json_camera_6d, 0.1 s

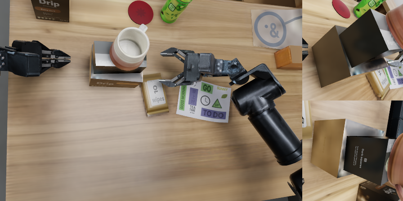R 34 -101 761, -95 -6 32, 6 -100 -2, 74. L -240 -114 674, 63 -12 77, -11 96 24, 4. Camera 762, 29 -18 -94
{"right": {"position": [0.034, -0.101, 0.761], "rotation": [-0.318, -0.001, -0.948, 0.059, -0.998, -0.019], "gripper": 0.074}, "left": {"position": [-0.240, -0.114, 0.674], "rotation": [0.770, 0.237, -0.592, -0.114, 0.965, 0.237], "gripper": 0.004}}

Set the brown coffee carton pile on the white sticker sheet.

{"right": {"position": [0.030, -0.100, 0.761], "rotation": [-0.320, 0.002, -0.947, 0.057, -0.998, -0.021], "gripper": 0.072}, "left": {"position": [-0.236, -0.114, 0.676], "rotation": [0.771, 0.237, -0.591, -0.114, 0.965, 0.238], "gripper": 0.003}}
